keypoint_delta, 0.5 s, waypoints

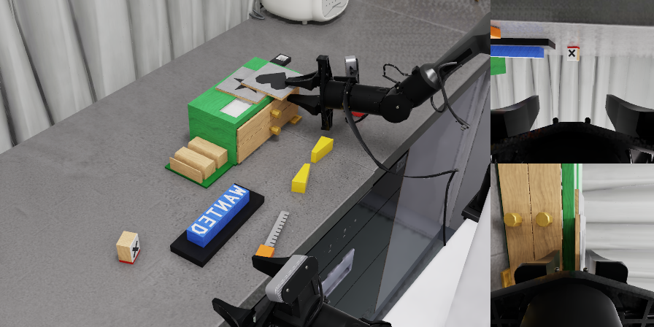R 101 697 1103, -88 15 44, -12 -99 10, 33. L -5 701 582, -78 14 61, -61 3 -79, 89. Camera 806, 0 63 78, 100 0 0

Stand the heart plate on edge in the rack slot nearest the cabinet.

R498495501498492499501500498 L500500500
